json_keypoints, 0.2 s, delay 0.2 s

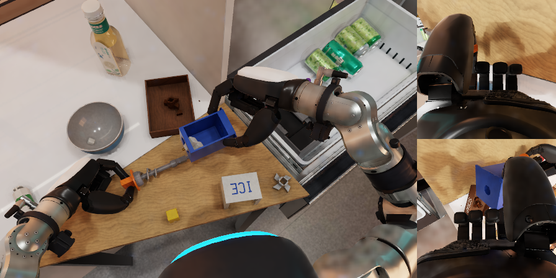R 306 -67 152, -14 92 -37, 98 19 10, 53, tips -66 65 189, -70 136 195, -56 85 122, -74 95 117, -93 101 109. L 269 140 39, 4 -82 -58, -98 -14 13, 11, tips -24 -81 192, -25 -114 197, -29 -83 134, -49 -88 131, -70 -93 128. Camera 72 19 630, 40 -10 -91, -25 -97 0
{"right": {"points": [322.5, -177.2, 196.4, 270.0, -74.0, 148.0, 341.5, -60.0, 155.7], "thumb": [-66.1, 65.0, 188.9], "index": [-70.4, 136.3, 194.7], "middle": [-55.9, 85.2, 122.0], "ring": [-74.3, 94.9, 116.7], "little": [-92.5, 101.3, 108.6]}, "left": {"points": [263.2, 238.2, 108.2, 253.1, 137.9, 41.1, 284.0, 142.4, 37.1], "thumb": [-24.0, -80.8, 191.6], "index": [-25.3, -113.6, 197.0], "middle": [-29.1, -83.1, 134.3], "ring": [-49.1, -87.5, 130.6], "little": [-69.9, -92.8, 128.1]}}

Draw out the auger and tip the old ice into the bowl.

{"right": {"points": [322.1, -221.8, 151.2, 279.0, -115.0, 106.7, 336.5, -107.7, 106.4], "thumb": [-66.2, 64.5, 189.0], "index": [-70.4, 136.1, 194.7], "middle": [-55.9, 85.2, 121.9]}, "left": {"points": [263.1, 238.2, 108.3, 258.7, 138.7, 40.5, 278.3, 141.6, 38.0], "thumb": [-24.1, -80.4, 191.8], "index": [-25.3, -113.7, 197.1]}}
